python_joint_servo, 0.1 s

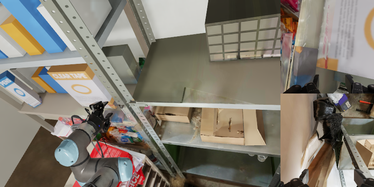R joints 45 -127 111 -94 -70 -42, 372 -360 428, 47 1 -88, -1 100 1, 87. L joints 99 -93 136 -195 -93 88, 520 511 294, 87 9 -48, 47 11 88, 55. Camera 140 -3 929, 54 43 -73, 24 -90 -35
right.servo_j([0.785, -2.215, 1.937, -1.646, -1.219, -0.725])
right.gripper.move(0.087)
left.servo_j([1.733, -1.617, 2.377, -3.396, -1.619, 1.537])
left.gripper.move(0.055)

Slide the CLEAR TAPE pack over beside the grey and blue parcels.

left.servo_j([1.676, -1.580, 2.356, -3.400, -1.556, 1.641])
